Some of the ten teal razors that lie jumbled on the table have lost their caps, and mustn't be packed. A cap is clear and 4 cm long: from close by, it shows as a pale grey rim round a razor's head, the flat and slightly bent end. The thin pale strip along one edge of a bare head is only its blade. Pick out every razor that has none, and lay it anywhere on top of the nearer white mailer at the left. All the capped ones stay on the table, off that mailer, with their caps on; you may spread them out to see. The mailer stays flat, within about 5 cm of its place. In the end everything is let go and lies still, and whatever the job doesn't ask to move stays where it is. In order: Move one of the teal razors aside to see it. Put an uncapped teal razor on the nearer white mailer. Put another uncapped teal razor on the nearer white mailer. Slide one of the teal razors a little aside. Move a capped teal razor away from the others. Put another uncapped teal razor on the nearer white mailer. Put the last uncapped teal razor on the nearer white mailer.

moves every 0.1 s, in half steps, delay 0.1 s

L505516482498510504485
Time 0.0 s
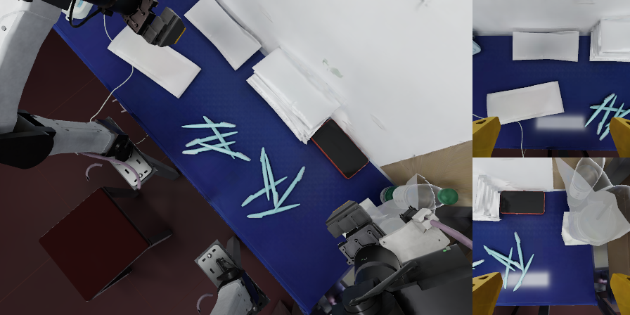C582 R560630236536588532566500425094 L465630338535588533569500427094

L509532466497518510485
L516556438495536518462
L518564421496548520468
L518574409496556523466
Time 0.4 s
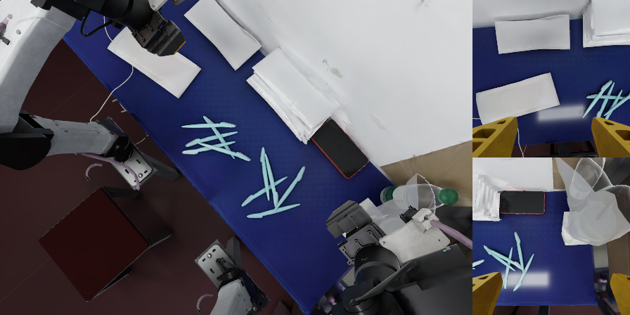C582 R560630236536588532566500425094 L468638331533592523559499419056

L519582408496558523480
L521590409496558523491
L523594408496556523500
L520592415497554521500
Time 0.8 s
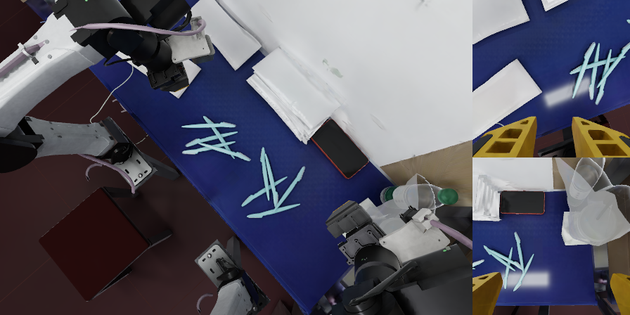C582 R560630236536588532566500425094 L472654314524597507529500404029

L516590425496550520500
L509582450498536515500
L507580470500522509500
L501564489502510505500
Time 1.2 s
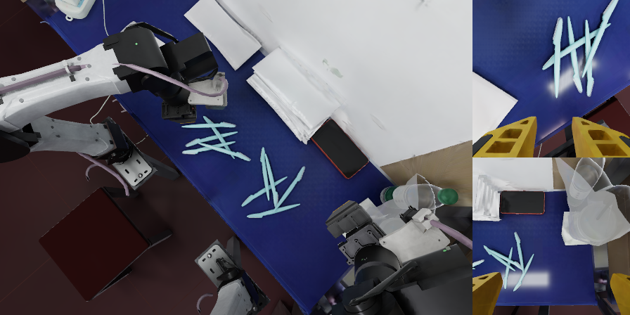C582 R560630236536588532566500425094 L475670302514599499504498400029

L496552498
L499530502
L499514502
L502504501
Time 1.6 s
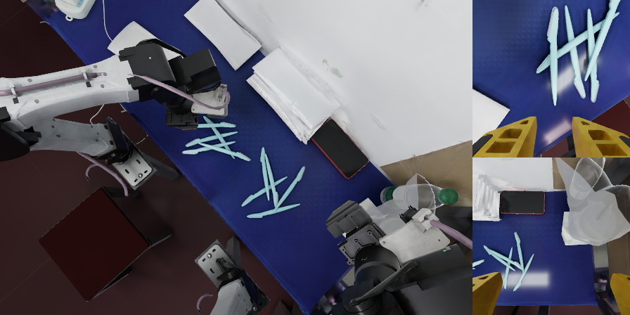C582 R560630236536588532566500425094 L474677301512599498501498400029

L504502502
L504502502
L504504502
L504502502
L502504501
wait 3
L504502502
hold
hold
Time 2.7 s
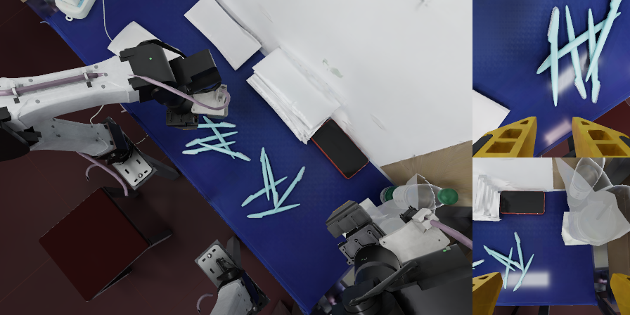C582 R560630236536588532566500425094 L474678301512599499501499400029

hold
L501520498500500504500
L501542498499500511500
L497570496500502521500
L497586494500502525500
L494586494500500521500
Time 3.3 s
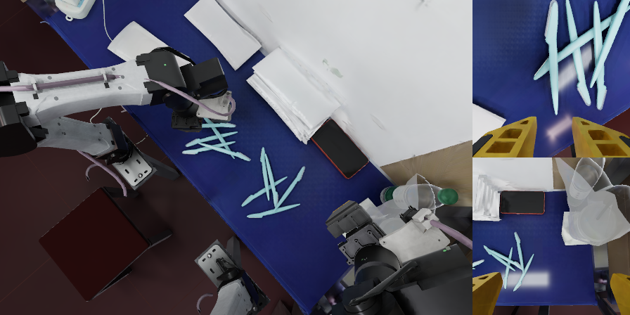C582 R560630236536588532566500425094 L475686301506600499498499400029

L492578498499496513500
L493560501501494507500
L494548499501494503500
L495536502501492503500
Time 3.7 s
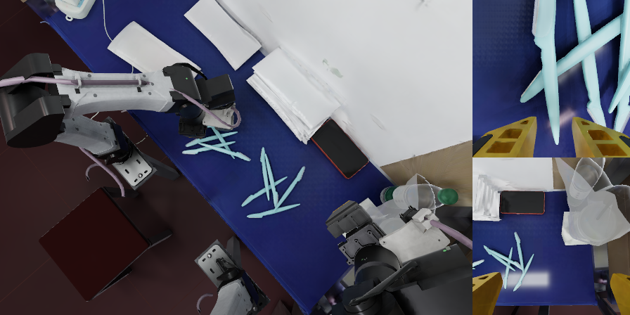C582 R560630236536588532566500425094 L475699300500600499497499400029

L494532503501492503500
L496520503501492503500
L495510502499492502500
L496504503499494502500
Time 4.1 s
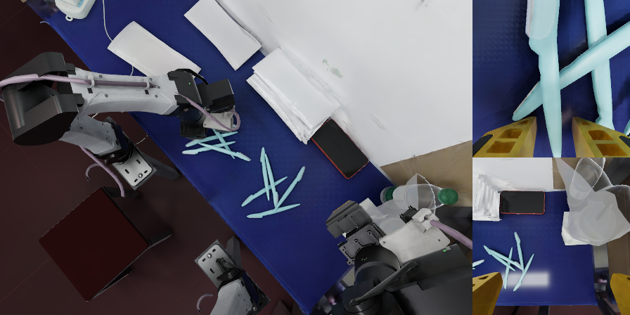C582 R560630236536588532566500425094 L475703300499600499497499400029

L497502501499494502500
L497504501
L497504501499494502500
L497502501499494502500
L497502501499494502500
L497502501499494502500
L497504501499494502500
L497504501499494502500
L497502501
L497502501
L497502501
L497504501
L497504501
L497502501
L497502501499496502471
L497502501499496502471
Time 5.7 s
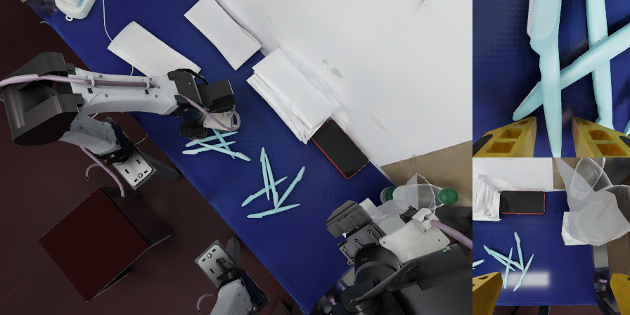C582 R560630236536588532566500425094 L475703301499600500498500400019

L496504498499496502491
L496502498497496501492
L496502498497498501492
L496480498
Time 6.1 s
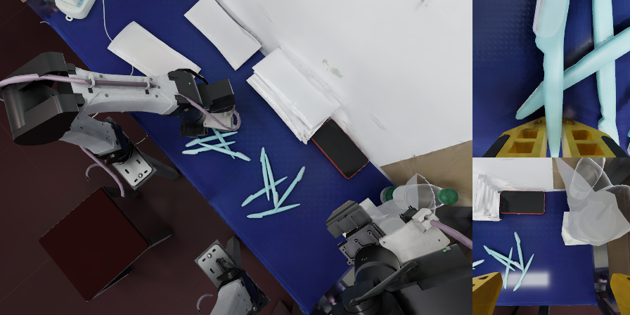C582 R560630236536588532566500425094 L475703301499600500499500400009

L497456496
L507422513
L533392536502498488492
L549412582506498481492
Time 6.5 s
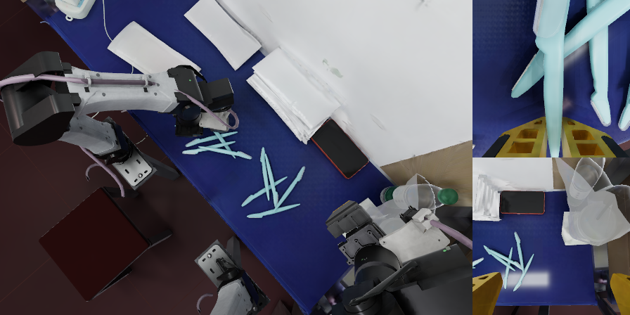C582 R560630236536588532566500425094 L471698300491600497500497400009

L548448611505500482492
L532500595503504490492
L522540564500510496492
L517548532500512496492
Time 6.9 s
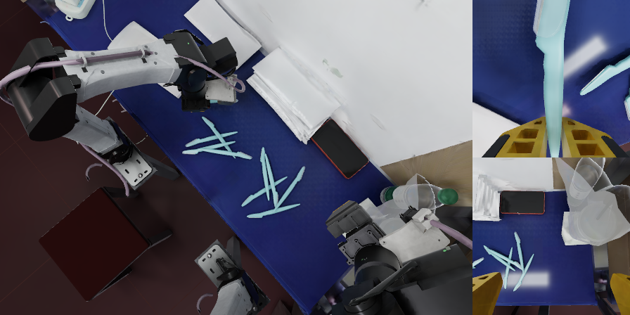C582 R560630236536588532566500425094 L476694315497600499506499400009

L506550515499510497492
L496544498497508501492
L498538495497508501492
L500520496
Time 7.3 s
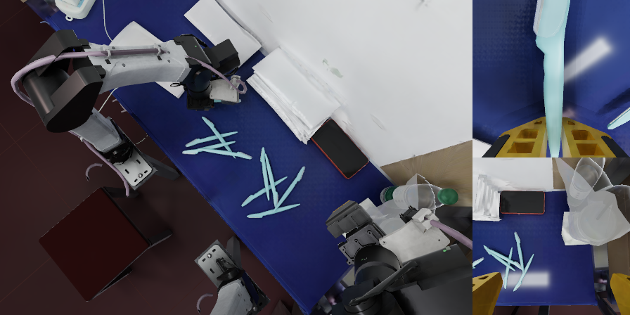C582 R560630236536588532566500425094 L478702318498600500502500400009

L502508496
L500504496
L499504497
L501504498
L500504496
L500504496
L500504496
L500498496
L499490497
L501492498498504499514
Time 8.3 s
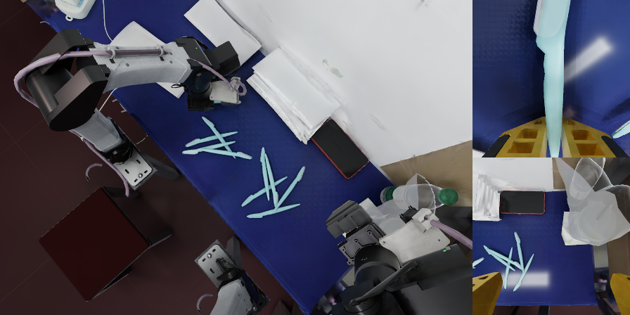C582 R560630236536588532566500425094 L478703318498600500502500400009

L504492497499504497514
L504492500501504498511
L504492502
L503492504
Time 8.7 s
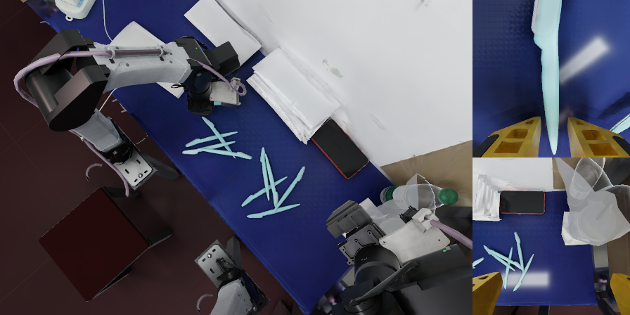C582 R560630236536588532566500425094 L478703317498600498501498400022

L503492504
L504470505
L504446505
L517414502505504496500
L538386502509504489500
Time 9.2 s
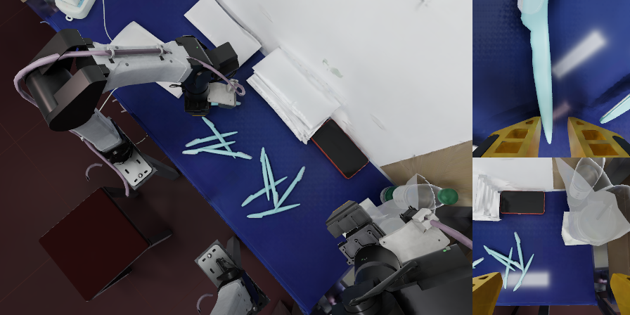C582 R560630236536588532566500425094 L475701315493600495502495400022

L558384466509508484490
L568394430509510484490
L571410400508510486489
L571414391505506487494
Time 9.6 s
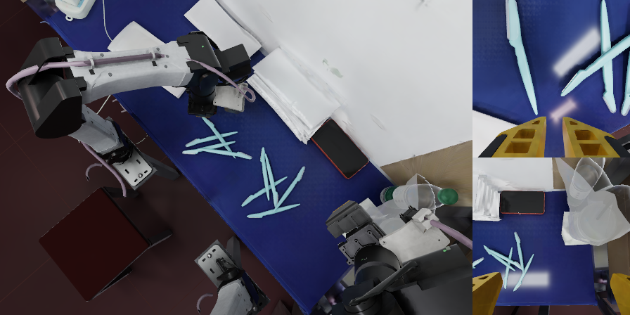C582 R560630236536588532566500425094 L482687307493600497493497400010

L572418386505504487500
L573424385503502486500
L570438386501500489500
L564450389501498494500
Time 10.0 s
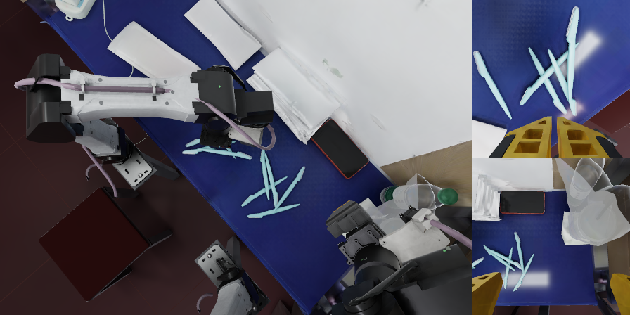C582 R560630236536588532566500425094 L492676287497600500483499401003

L550480413500496496500
L541508434498496495500
L523524467500494496500
L518528487498492495500
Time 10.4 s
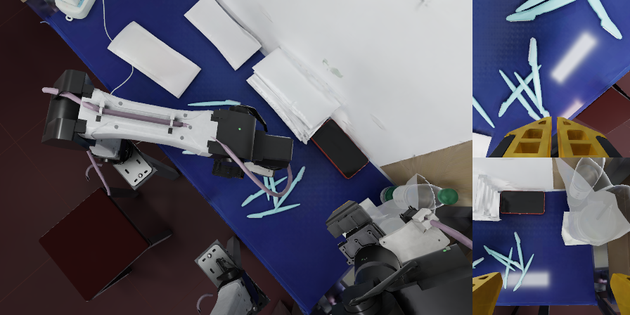C582 R560630236536588532566500425094 L499675273496600501481500402003

L505518496499494497500
L498510499
hold
hold
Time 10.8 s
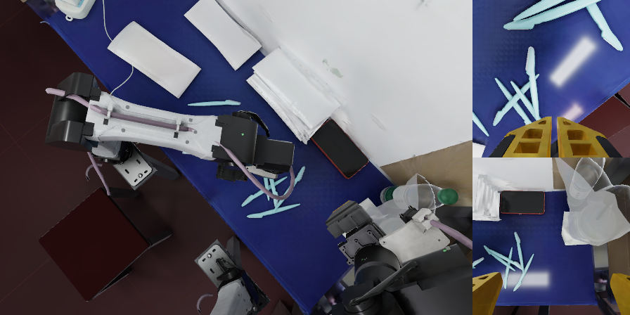C582 R560630236536588532566500425094 L500678272498600501483500401003

hold
L508516518
L515534540
L521556569
L524572589
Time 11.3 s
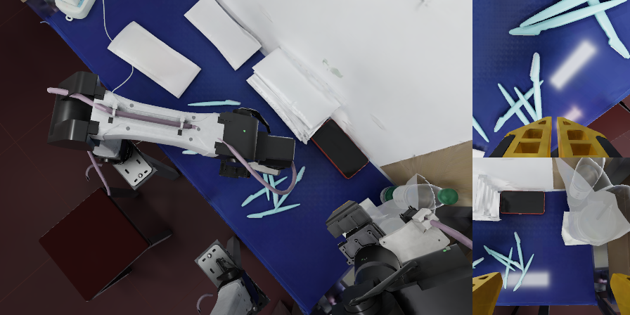C582 R560630236536588532566500425094 L502682275500600500486500401003

L518580579500508504500
L510584560500510504500
L501572530500512504500
L497560514499510502500
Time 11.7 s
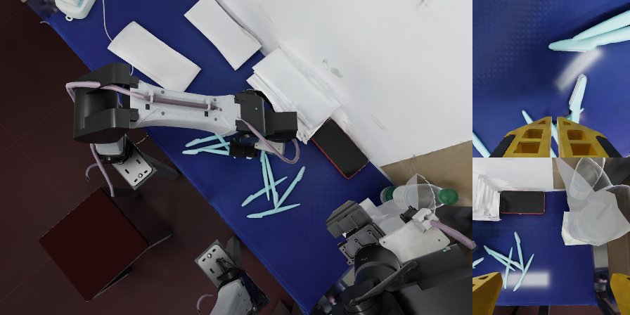C582 R560630236536588532566500425094 L506696287499600500487500401003

L495542502499508502500
L496532495499506502500
L494518485
L494508474
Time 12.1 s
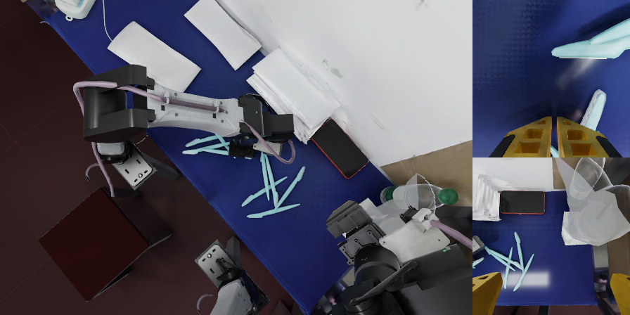C582 R560630236536588532566500425094 L506703288499600500485500401003

L492502464
L491502450
L487502445
L484502446492500502500
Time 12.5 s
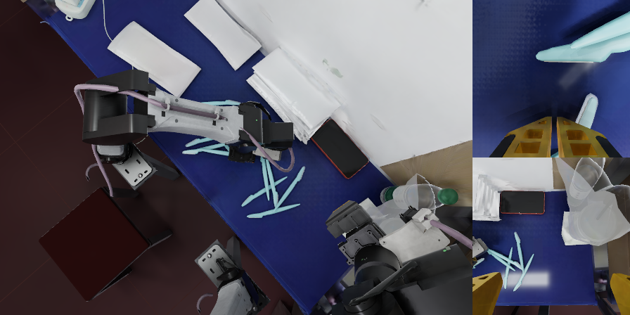C582 R560630236536588532566500425094 L506703285499600503484503401003

L486502458492500502500
L488502468492500502500
L488502475492500502500
L489502478492500502500
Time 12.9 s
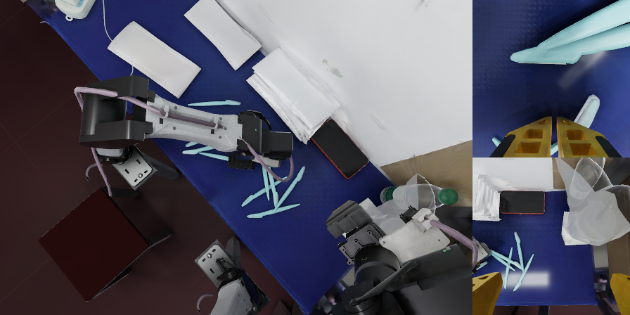C582 R560630236536588532566500425094 L506703281499600504484504401003

L489502478492502502500
L489502478492502502500
L489502478492504502500
L489502478492504502500
L489478478492504502500
L489452478492504502500
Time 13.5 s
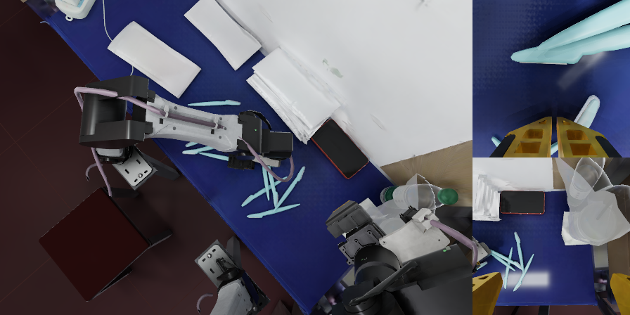C582 R560630236536588532566500425094 L505703281499600504485504401003

L483420493493512501508
L492390514494520490508
L482394549494546483530
L459416583493568480526
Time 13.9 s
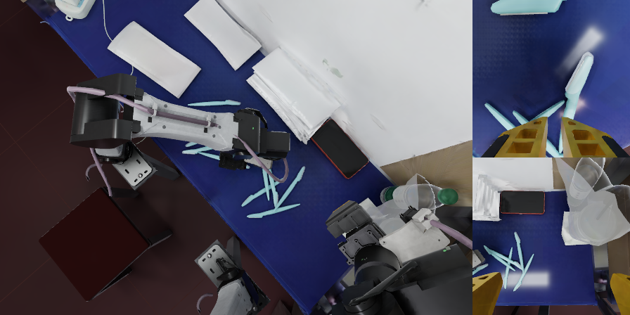C582 R560630236536588532566500425094 L498696281492600502480500402017

L431456604495586488512
L409486603497598496500
L430522573496586498500
L456546547498568495500
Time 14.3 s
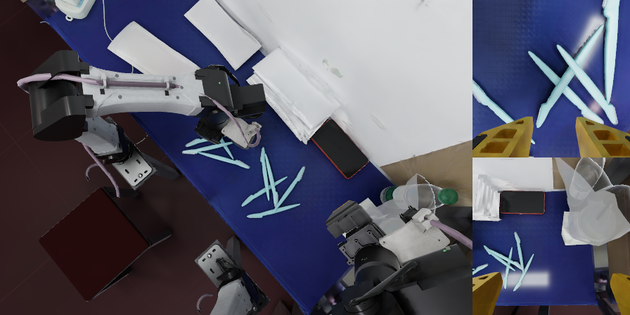C582 R560630236536588532566500425094 L487691298496600500451498413036

L482556520498546495500
L487552507499530497500
L496540503498518499500
L495538502497510501500
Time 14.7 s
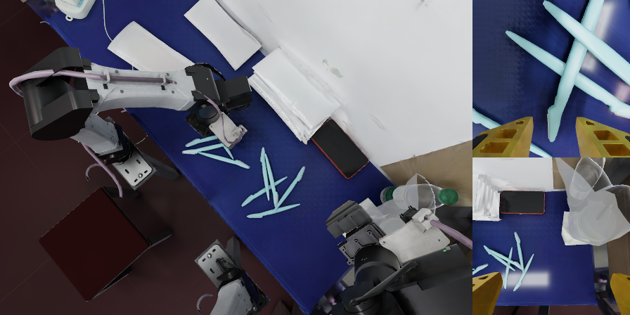C582 R560630236536588532566500425094 L484700302499600501433500425036

L496522503497506501500
L496508500
L496506500
L496506500
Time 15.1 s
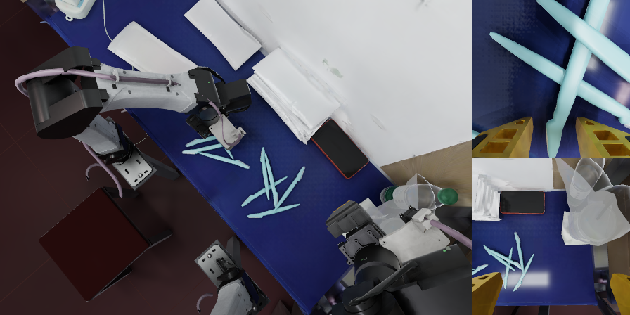C582 R560630236536588532566500425094 L484703302499600501432500427036

L496506500
L496506500
L496506500
L496506500
L496506500497504501464
L496506500497504501464
L494506499496504503488
L494506499496504503488
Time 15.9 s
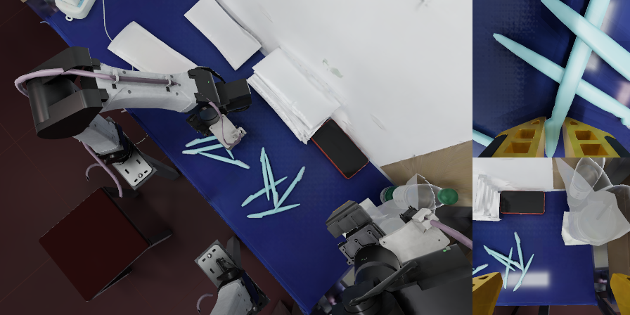C582 R560630236536588532566500425094 L484703302499600501432500427013

L494506499496504503488
L486488508
L479470518
L464468540
